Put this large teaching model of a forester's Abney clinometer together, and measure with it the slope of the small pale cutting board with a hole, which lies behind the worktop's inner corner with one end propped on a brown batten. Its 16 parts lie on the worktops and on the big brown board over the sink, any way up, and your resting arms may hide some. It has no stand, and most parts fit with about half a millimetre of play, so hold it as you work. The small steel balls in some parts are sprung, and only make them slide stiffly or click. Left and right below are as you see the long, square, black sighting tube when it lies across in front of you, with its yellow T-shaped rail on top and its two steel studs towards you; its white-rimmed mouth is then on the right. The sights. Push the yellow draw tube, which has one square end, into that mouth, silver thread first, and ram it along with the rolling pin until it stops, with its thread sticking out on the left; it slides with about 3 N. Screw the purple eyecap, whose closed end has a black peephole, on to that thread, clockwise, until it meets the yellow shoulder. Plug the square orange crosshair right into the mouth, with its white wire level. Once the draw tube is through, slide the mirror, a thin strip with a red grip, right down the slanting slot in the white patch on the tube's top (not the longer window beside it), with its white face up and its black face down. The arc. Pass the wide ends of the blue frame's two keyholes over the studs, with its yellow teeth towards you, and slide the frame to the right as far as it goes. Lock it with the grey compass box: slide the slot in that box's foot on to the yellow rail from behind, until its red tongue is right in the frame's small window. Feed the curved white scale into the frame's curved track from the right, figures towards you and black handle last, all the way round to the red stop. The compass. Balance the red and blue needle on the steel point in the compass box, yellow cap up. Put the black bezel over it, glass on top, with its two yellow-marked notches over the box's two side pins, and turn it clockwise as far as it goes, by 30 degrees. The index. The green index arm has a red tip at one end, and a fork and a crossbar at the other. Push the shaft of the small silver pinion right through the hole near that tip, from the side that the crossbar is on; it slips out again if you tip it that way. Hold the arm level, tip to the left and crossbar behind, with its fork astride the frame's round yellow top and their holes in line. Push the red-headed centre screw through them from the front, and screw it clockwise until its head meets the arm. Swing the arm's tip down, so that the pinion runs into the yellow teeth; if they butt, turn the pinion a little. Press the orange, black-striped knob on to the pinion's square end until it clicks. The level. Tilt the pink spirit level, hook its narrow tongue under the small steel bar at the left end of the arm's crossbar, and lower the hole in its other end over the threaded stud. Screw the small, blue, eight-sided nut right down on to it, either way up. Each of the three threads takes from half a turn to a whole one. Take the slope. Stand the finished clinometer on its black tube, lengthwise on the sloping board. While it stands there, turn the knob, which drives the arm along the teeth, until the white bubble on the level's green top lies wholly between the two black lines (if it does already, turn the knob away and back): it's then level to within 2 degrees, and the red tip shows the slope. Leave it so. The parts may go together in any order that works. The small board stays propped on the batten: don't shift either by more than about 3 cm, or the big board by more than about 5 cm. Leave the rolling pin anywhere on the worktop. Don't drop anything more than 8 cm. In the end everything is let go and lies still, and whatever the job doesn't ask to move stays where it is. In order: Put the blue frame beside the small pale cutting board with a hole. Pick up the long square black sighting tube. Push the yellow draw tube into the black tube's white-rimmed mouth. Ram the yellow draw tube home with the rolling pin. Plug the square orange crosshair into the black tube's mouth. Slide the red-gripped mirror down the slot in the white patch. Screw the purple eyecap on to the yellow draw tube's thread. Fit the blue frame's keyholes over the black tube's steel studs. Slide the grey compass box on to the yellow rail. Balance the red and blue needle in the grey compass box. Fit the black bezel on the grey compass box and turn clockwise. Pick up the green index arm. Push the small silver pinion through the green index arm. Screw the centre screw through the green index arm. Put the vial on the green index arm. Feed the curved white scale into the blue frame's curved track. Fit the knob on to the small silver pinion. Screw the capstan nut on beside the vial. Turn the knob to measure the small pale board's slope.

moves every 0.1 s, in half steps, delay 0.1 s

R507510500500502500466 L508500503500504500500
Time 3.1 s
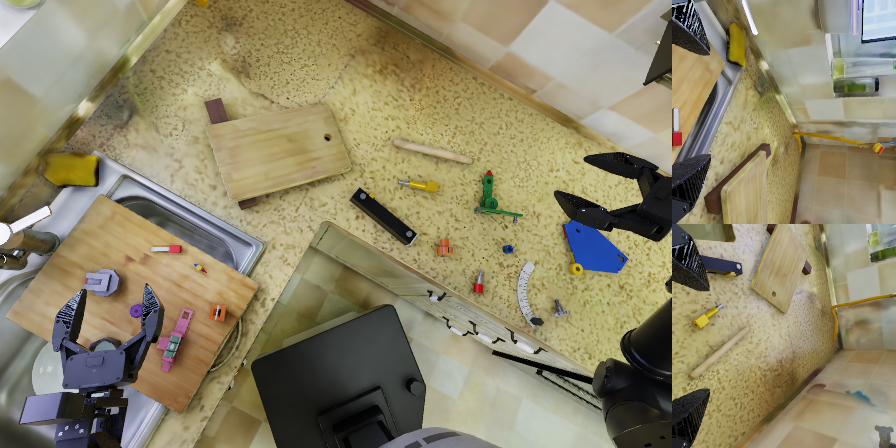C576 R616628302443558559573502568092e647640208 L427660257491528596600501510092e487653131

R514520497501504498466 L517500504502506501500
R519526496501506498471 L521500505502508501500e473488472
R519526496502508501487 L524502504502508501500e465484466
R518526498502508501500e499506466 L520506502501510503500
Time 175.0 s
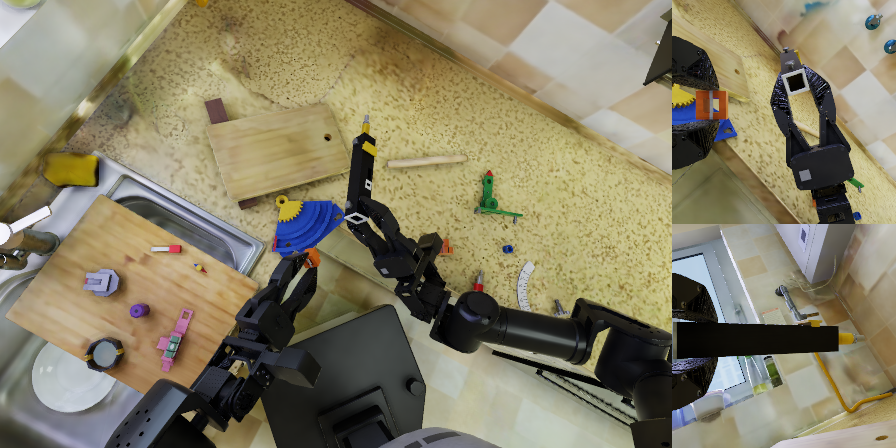C576 R528650292435467568448585491032e645637219 L509661266550540577551558436028e425608152

R501498498 L530486502511492488490
L529486503511492488490
L528484502511490488490e516534499
L528484502511490488490e517536497
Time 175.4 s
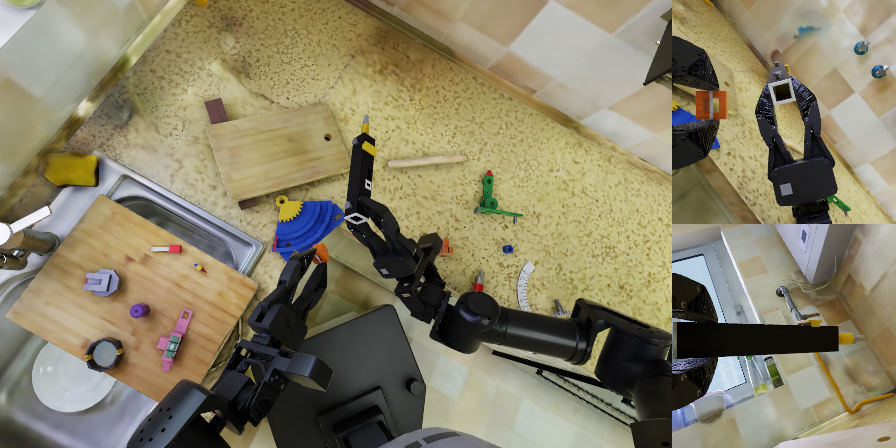C576 R528649291435467568448585491032e645637219 L514658267547529584560559446028e427613153

L527480504511490488490
L524482504511490488490
R503500499 L525482503511490488490
L524482500511490488490
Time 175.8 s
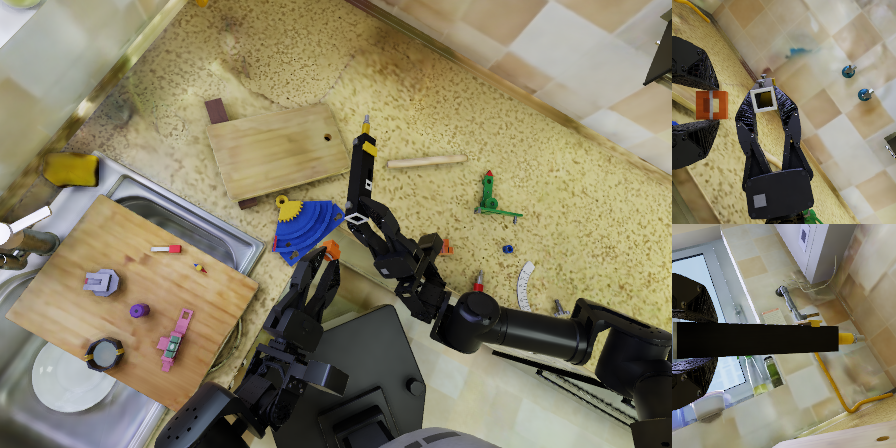C576 R528649291435467568448585491032e645637219 L518655268542519589568558455028e430619153

L524482500511490488490
R502498501 L523484501510492490490
L514492500505496493490
R503500499 L512492501505496493490
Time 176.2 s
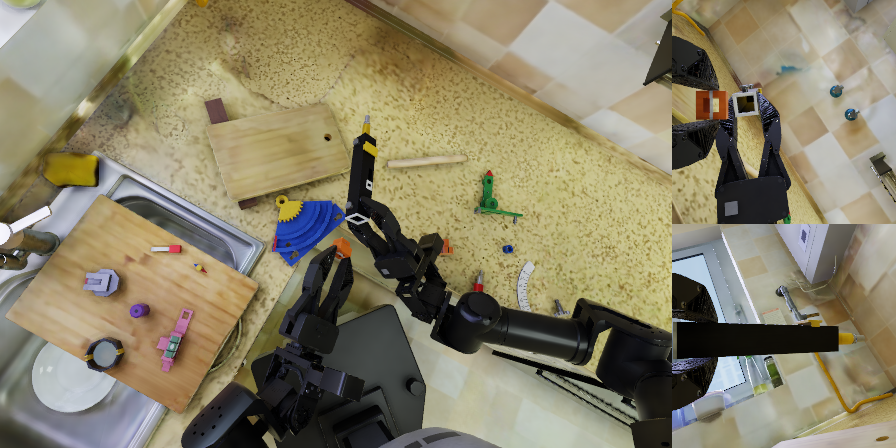C576 R528649291435467568448585491032e645637219 L522651268538510592575555463028e434625154

L512488501506492492490
L517488500506492492490
L516490501505494493490
R501498498 L513490502506494495490
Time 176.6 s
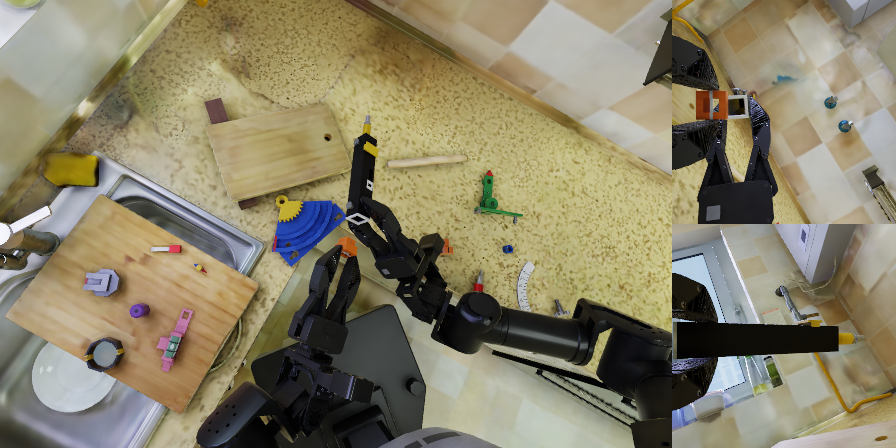C576 R529649291435467568448585491032e646637219 L525649269533504594579553469028e437628155

L511492502506494495490
L507498500
L508498503502498497490
L505496506
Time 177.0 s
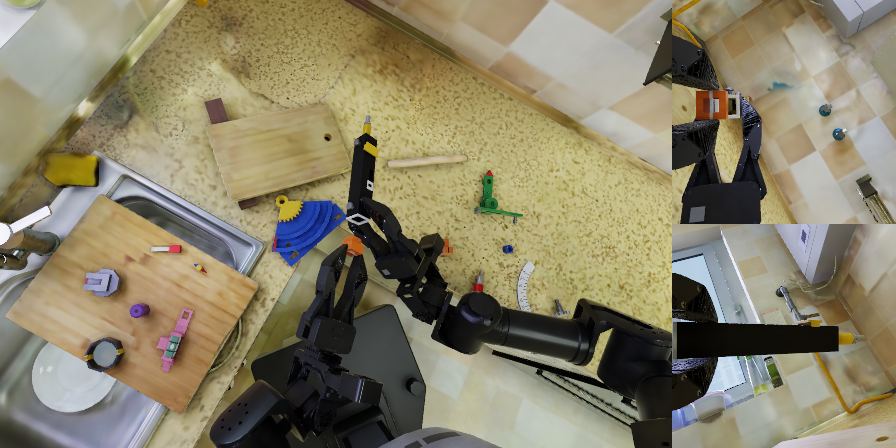C576 R529649291435467568448585491032e646637219 L526647269530500595582551474028e439631156

L507496507502498497490
L504498508
L504498508502498497490
L504496508
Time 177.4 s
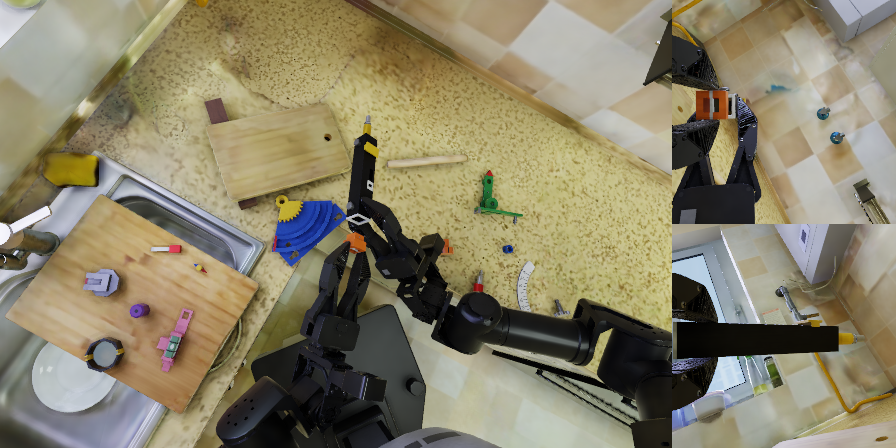C576 R529649291435467568448585491032e646637219 L528647270529498596583550476028e441633157

R502500501 L504496508501498498490
L503496507501498498490
L501498506
L498500506
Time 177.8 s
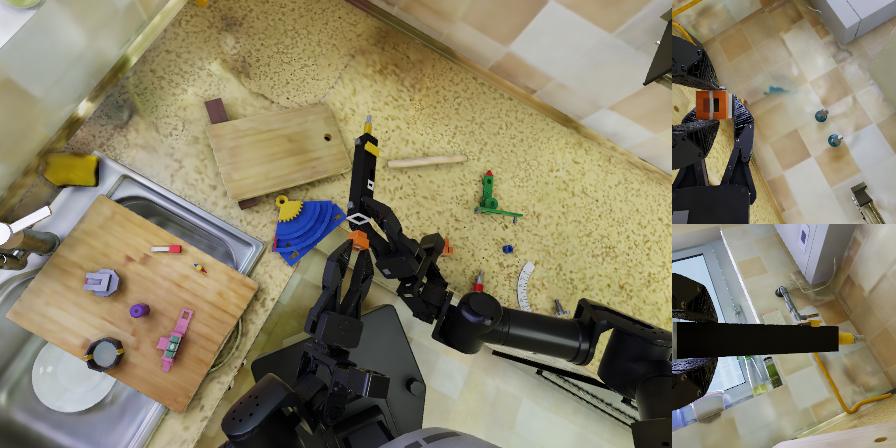C576 R529649291435467568448585491032e646637219 L529646271528497596584549477028e442634158

L499498509
L500498510
L500498510e510508500
L499500509e508508498
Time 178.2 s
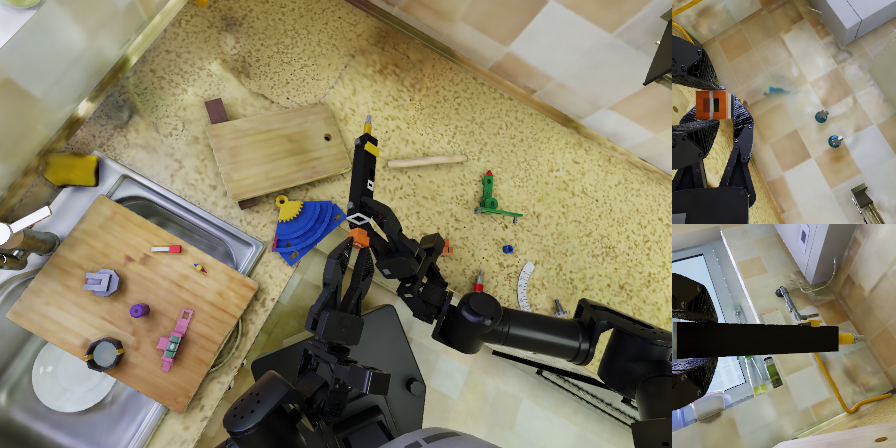C576 R529649291435467568448585491032e646637219 L529646273529497596584549477028e443635159

L498502511
L499500509
L499498504
hold
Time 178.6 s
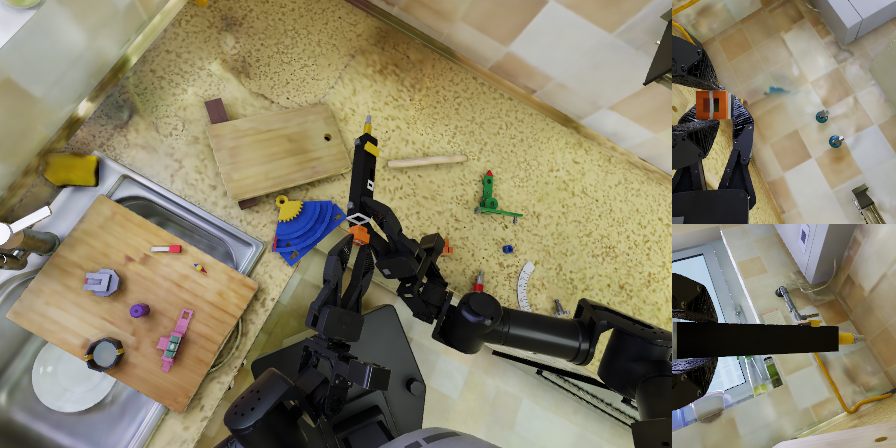C576 R529649291435467568448585491032e646637219 L529647274528497596584549477028e444636159

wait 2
L500502507
L502506511
L503506514
L500504510
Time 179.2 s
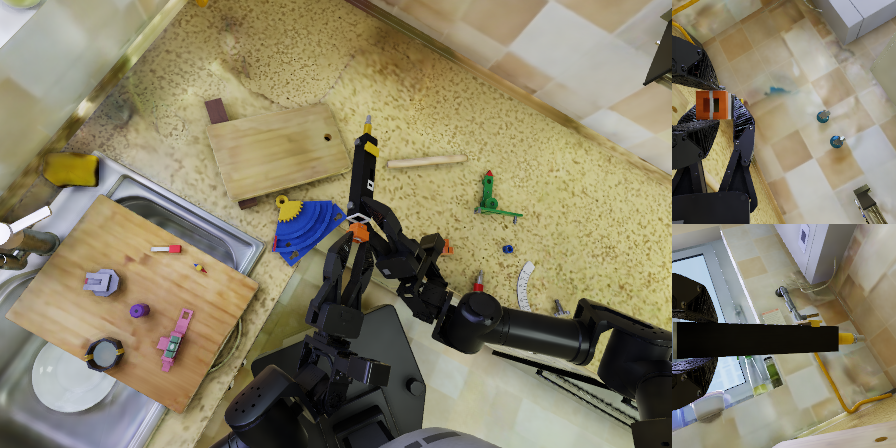C576 R529649291435467568448585491032e646637219 L529647275528497596584549477028e444636159

L500502510
L501502513
L500500510
L499498504
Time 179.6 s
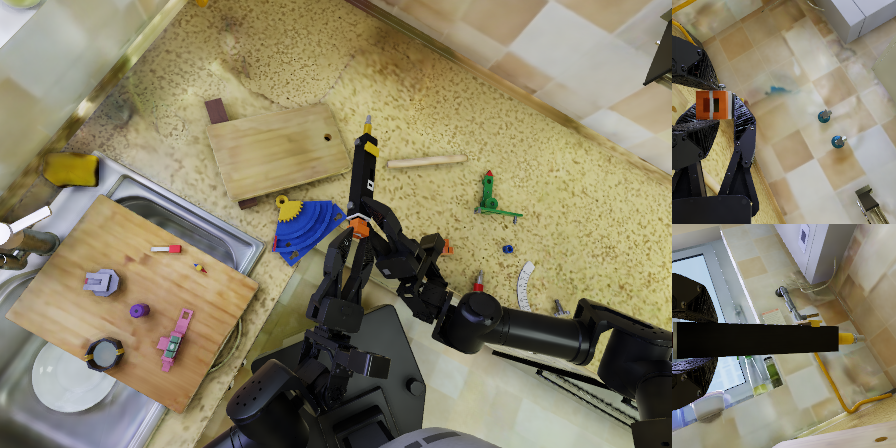C576 R529649291435467568448585491032e646637219 L529648277528497596584549477028e445637161

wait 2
L502500504
L504502505500502500490
L503502507
L500502510
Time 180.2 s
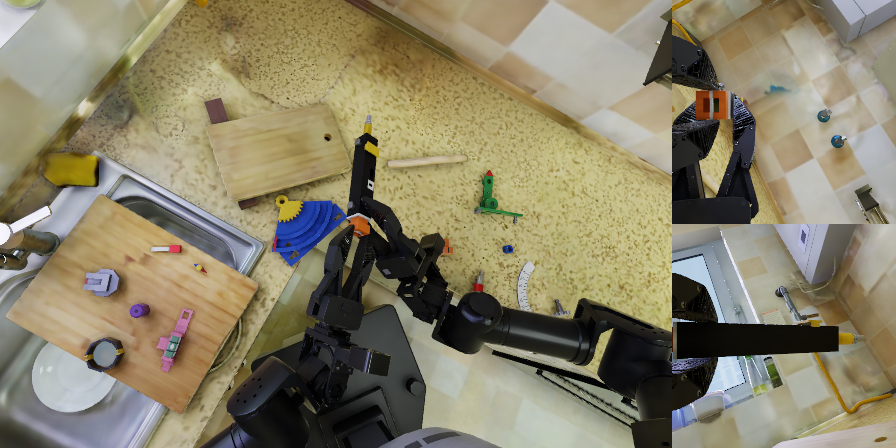C576 R529649291435467568448585491032e646637219 L530648278529497596584549476028e446637161

L503502514
L503502514
L503502514
L503502514
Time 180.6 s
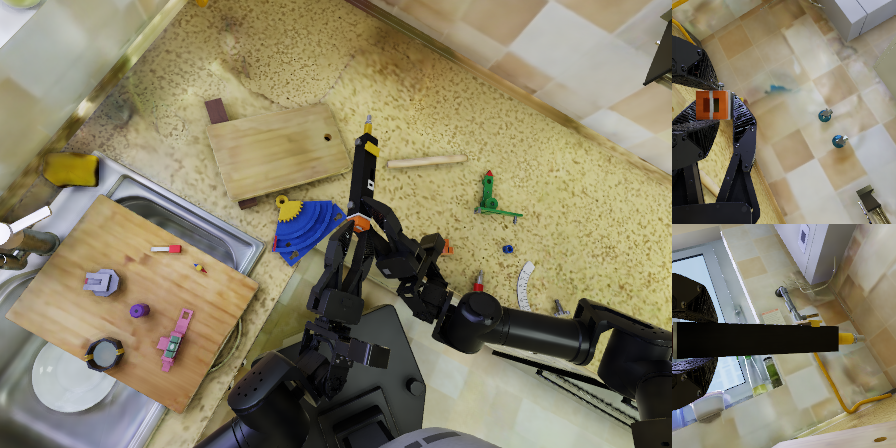C576 R529649291435467569448585491032e646637219 L530649280529497596584549476028e446637163

L503500514
R495498494 L499500512
R494498491 L499500509
R492498490 L498500506
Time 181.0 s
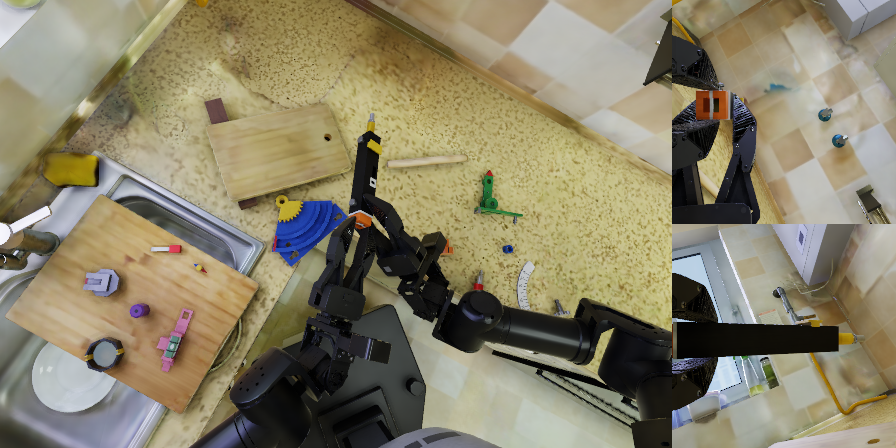C576 R530649293436468569448585492032e646636219 L531649282529497596584549476028e447638164

R491496489 L497498505
R492496487 L497498505
R492496487 L497498505
R491498489 L497498505
R491496489 L497498505
R492496487 L497498505
R492498487 L497498505
R491498489 L497498505
R491496489 L497498505
R491498489 L497498505
R491498489 L497498505
R492496487 L498500506
R492496487 L501500506502502501490
R491498489 L502500508
R490498486 L500500510
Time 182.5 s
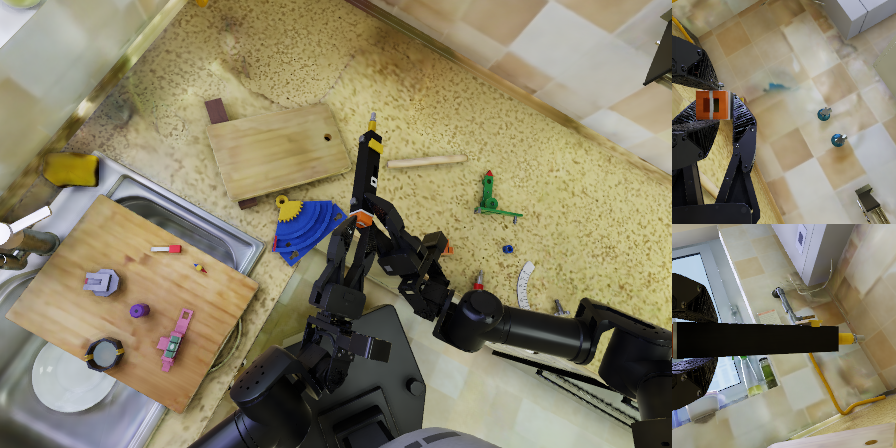C576 R531649293436468570449585493032e646636219 L531649282530497595584549475028e448638164

R489498485 L500500510
R487496484 L500500510
R486496481 L499500509
R486496481 L498500506
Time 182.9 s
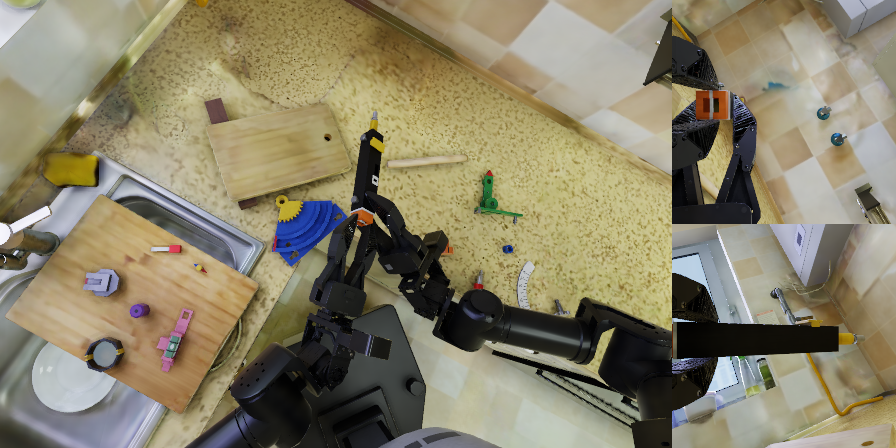C576 R531650294436468570449586493032e646636219 L532649283530497595583549475028e448638165

R485496480 L498500506
R485496480 L498500506
R485496480 L498500506
R485496480 L497500505
R485496480 L497500505
R485496480 L498500506
R485496480 L498500506
R485496480 L497500505
R485496480498494503490 L497500505
R485496480498494503490 L497500505
R485496480 L497500505
R485496480 L497500505
R485496480 L497500505
R485496480 L498498503
R485496480 L499498502
R485496480 L499498502500500500514
R485496480 L499498502501500498514
R485496480 L499500502501500498512
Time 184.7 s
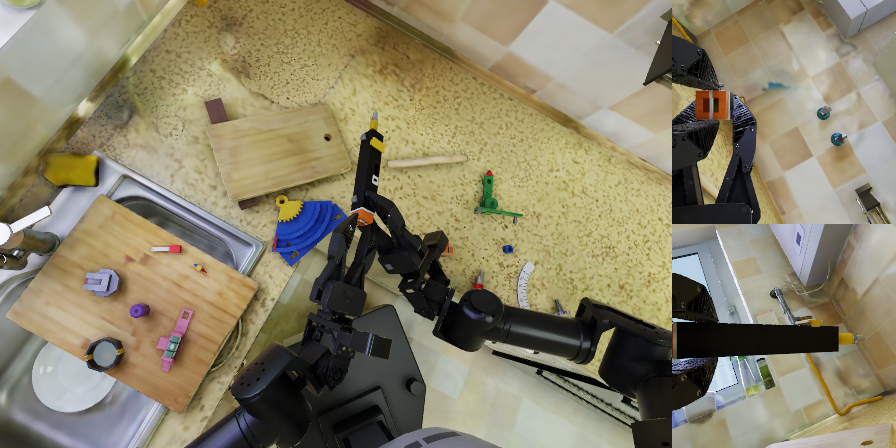C576 R531649294436468570448585492032e646636219 L532649283531497595584549475032e448638165

R492500487 L499502502502500501505
R494500488 L498500503
R492500490 L498500503
R492500490 L498500503
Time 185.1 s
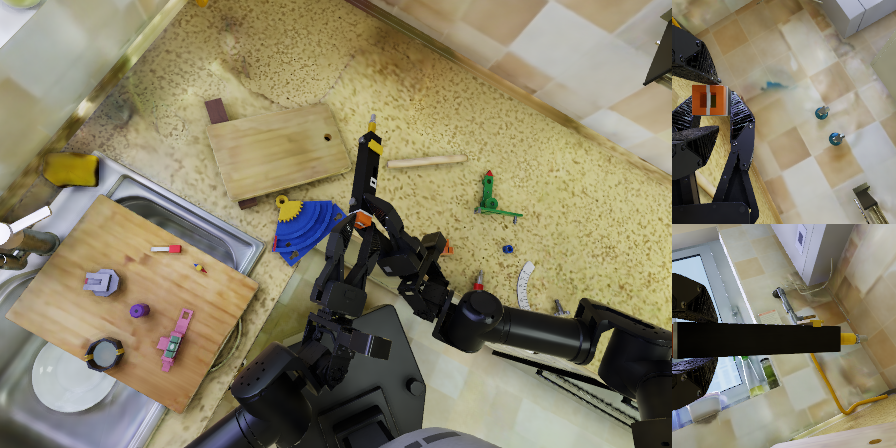C576 R530649293436467569448585492032e646636219 L532649283531496595584549475041e448638165

R492500490 L492500490
R492500490 L489502478
R496500492 L486502468500498500509
L488504468500500500509
R504500505 L494504469500500500507
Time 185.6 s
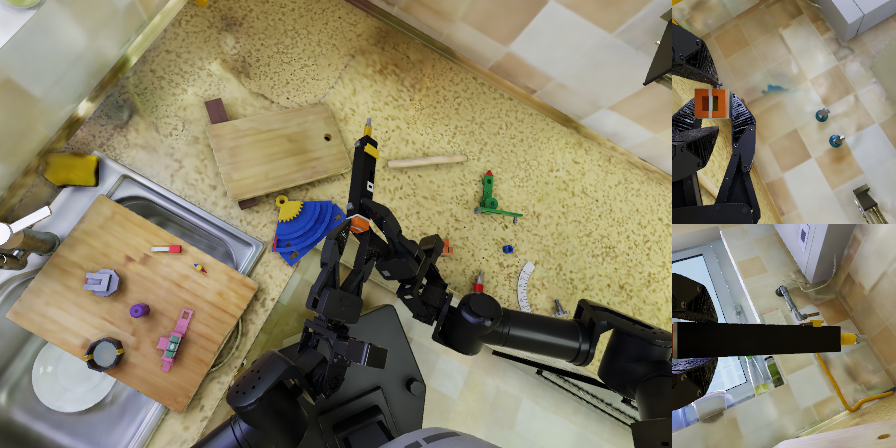C576 R529649290435467568447584490032e646637219 L530649279530496595584549476047e446637162

R504500505 L495504475
R502500504 L499504480
R502500504 L497506483
L495504482
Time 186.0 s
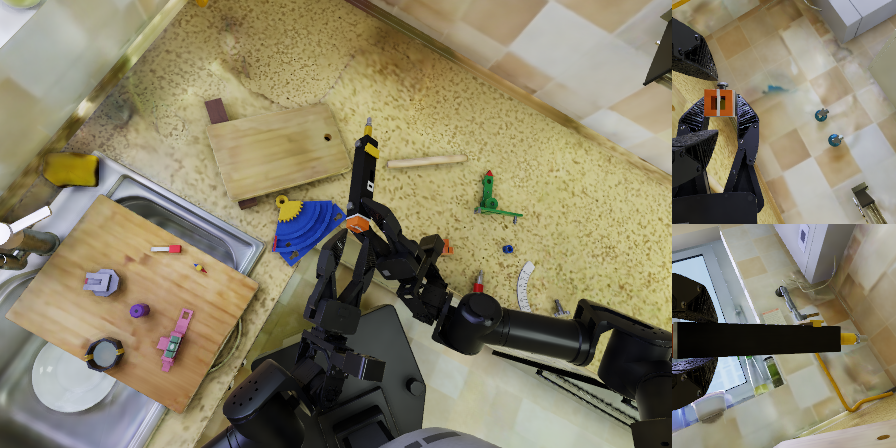C576 R529649291435467568447585490032e646637219 L529649276530495595584549476049e444636159

L496502481
L496502481
L500504486
L501504491
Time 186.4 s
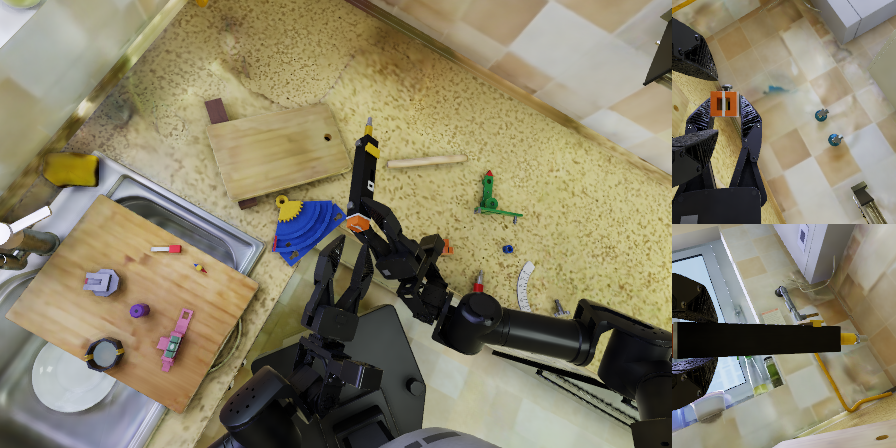C576 R529649291435467569447585490032e646637219 L528649273530496595584549476049e443635157

L501502496
hold
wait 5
R499502497502498497490 L492506502496504502500
R499504494503496495490 L482514505493506507500
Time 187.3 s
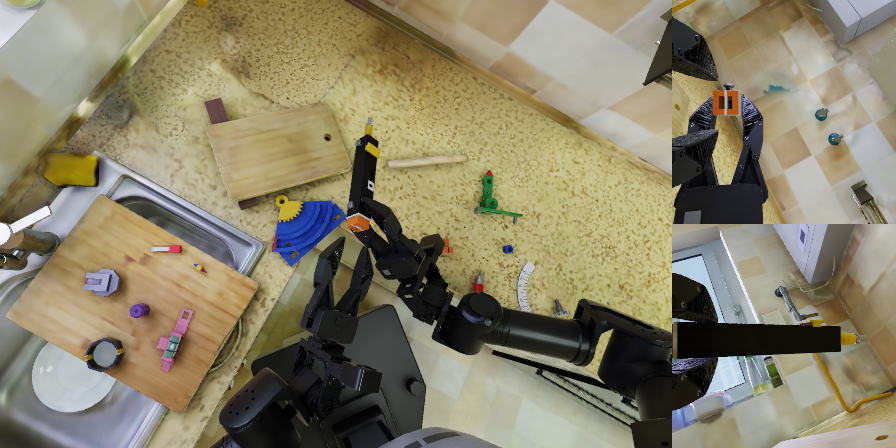C576 R529649291435468568448585490032e646636219 L528650272531496595583549475049e442634157

R496506492503494495490 L472514510493506510500
R494506488503492495490 L472512512494506508500
R495504489503492495490 L476512510495504507500
R497504491503492495490 L473514511495504507500
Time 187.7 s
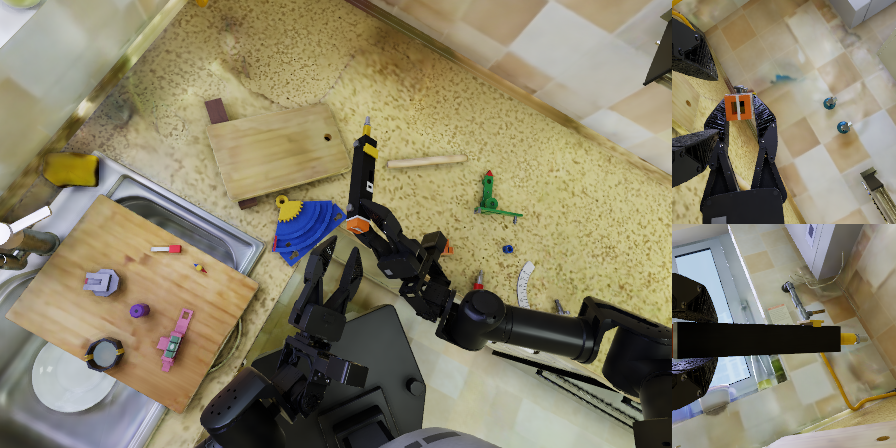C576 R529650290431468565452587491032e647635220 L523653273535503594579552468049e438630156

R495506489503492495490 L474514509493504507500
R495508489503492495490 L468514512492504509500
R495508489503492495490 L470512511494506508500
R495506489503492495490 L470512511494506508500
